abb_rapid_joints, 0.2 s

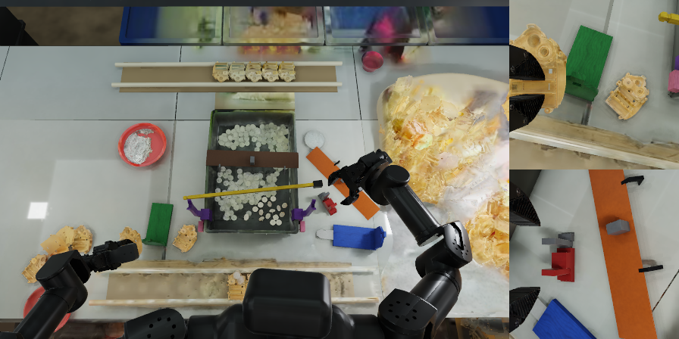R joints -47 -46 57 -77 -164 8 -80, 453 -250 115, -12 23 -97, -87 -49 0, 72. L joints -77 110 -117 -113 8 2 -28, 248 484 134, 31 -20 -93, -93 -24 -26, 17. Camera 74 59 1389, 35 0 -94, 0 -100 0
T_ROB_R: MoveAbsJ [-46.8,-45.7,57.0,-76.8,-164.0,7.9,-79.5], vmax, fine, tool0;
T_ROB_R: g_MoveTo 71.8;
T_ROB_L: MoveAbsJ [-76.6,110.5,-117.1,-113.2,8.3,1.7,-28.5], vmax, fine, tool0;
T_ROB_L: g_MoveTo 16.6;

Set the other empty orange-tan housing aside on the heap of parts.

T_ROB_R: g_MoveTo 72.7;
T_ROB_L: MoveAbsJ [-77.0,107.8,-115.9,-108.0,7.5,-1.1,-31.2], vmax, fine, tool0;
T_ROB_L: g_MoveTo 0.0;
